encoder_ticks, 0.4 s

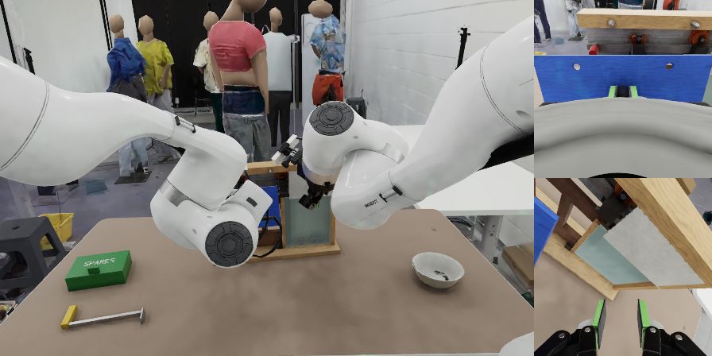R joints -3 -18 33 -139 -37 156 17, 516 -146 212, 69 -4 -73, 52 -67 53, 39. L joints 2 -11 -50 -139 94 135 -131, 484 66 199, 94 9 -32, 10 -100 2, 21. Camera -268 -27 581, 93 1 -37, -1 -100 -4
2017,1848,2426,462,1623,3826,2239,39,2066,1917,1477,472,3117,3589,560,21

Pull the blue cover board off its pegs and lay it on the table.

1956,1894,2530,502,1410,3777,2288,40,2033,1856,1602,428,2854,3774,817,0
